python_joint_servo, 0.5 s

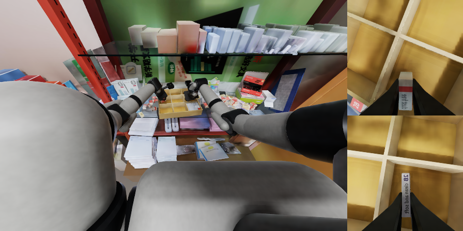R joints -35 -7 -11 -65 13 62 0, 697 -50 41, 54 18 -82, 28 -96 -2, 10. L joints -42 18 -32 -73 -14 44 -50, 688 136 49, 42 -23 -88, -83 -50 -26, 16. Torso joints 519. Base. Camera 63 60 512, 69 0 -72, 0 -100 0
right.servo_j([-0.604, -0.122, -0.196, -1.130, 0.231, 1.089, 0.006])
right.gripper.move(0.010)
left.servo_j([-0.738, 0.320, -0.564, -1.267, -0.251, 0.775, -0.867])
left.gripper.move(0.016)
torso.move(0.519)
base.move(0.000, 0.000, 0.000)

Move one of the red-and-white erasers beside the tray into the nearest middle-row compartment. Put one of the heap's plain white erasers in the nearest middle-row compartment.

right.servo_j([-0.613, -0.132, -0.196, -1.089, 0.216, 1.063, -0.005])
right.gripper.move(0.003)
left.servo_j([-0.732, 0.310, -0.559, -1.245, -0.259, 0.758, -0.863])
left.gripper.move(0.009)
